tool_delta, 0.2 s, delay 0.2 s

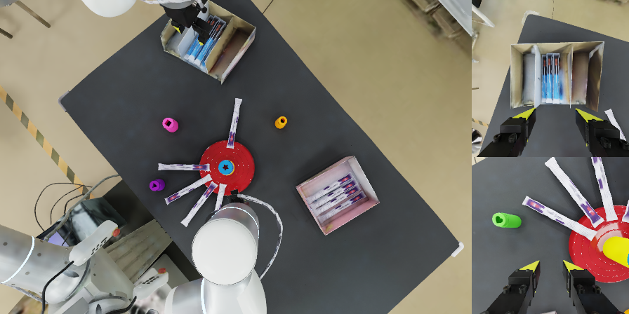R 26 767 -112, 12 99 3, -27 1 96, 35. L -118 692 365, 0 100 0, 86 0 -51, 59. Camera 845, 0 100 5, 100 0 0

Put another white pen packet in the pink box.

R528499500495499465501 L500500500500500500501
